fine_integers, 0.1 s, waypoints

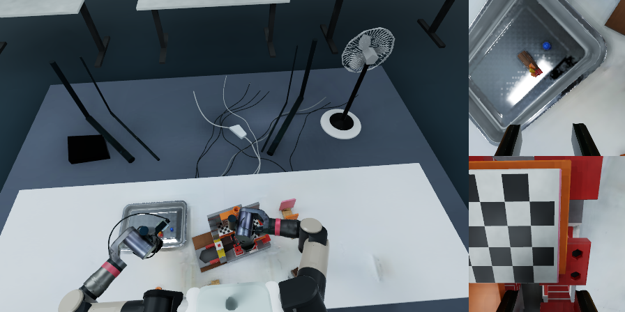R 324 -76 103, 1 -2 -100, -97 -26 0, 48. L 346 344 169, 35 0 -94, -66 -71 -25, 45. Camera -96 -14 1426, 57 -3 -82, -8 -100 -2
32428,-7563,10263,24845,-19019,275,4751,34590,34420,16866,-27391,11299,-4898,4547

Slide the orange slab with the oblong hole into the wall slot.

32823,-7329,10371,24863,-19046,231,4800,34572,34499,16913,-27418,11315,-4887,4612
